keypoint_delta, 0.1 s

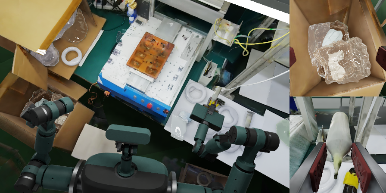R 353 1024 274, 44 29 85, 89 1 -46, 25. L -623 1169 265, -50 76 41, 63 -1 78, 86. Camera 1275, 0 96 28, 100 0 0

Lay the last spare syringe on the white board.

R544534473514506491485506506 L500500500497500496503500504
